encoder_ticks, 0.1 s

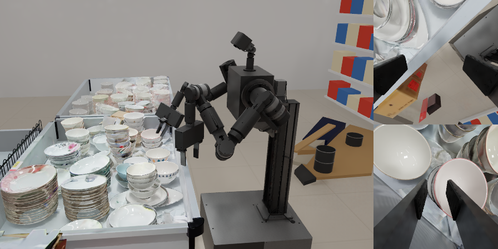R joints 156 -109 27 70 28 -96 -159, 490 -44 143, 48 13 -87, 68 -67 28, 27. L joints -137 -65 118 -115 -60 136 -13, 372 415 194, 0 -1 -100, -68 -73 1, 86. Camera 530 1775 856, -10 -93 -34, -99 11 0
3827,804,2353,2844,2370,957,242,27,492,1303,3393,740,1363,3595,1905,86

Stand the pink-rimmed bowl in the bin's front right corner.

3834,845,2300,2858,2413,1000,273,27,492,1303,3393,740,1363,3595,1905,85
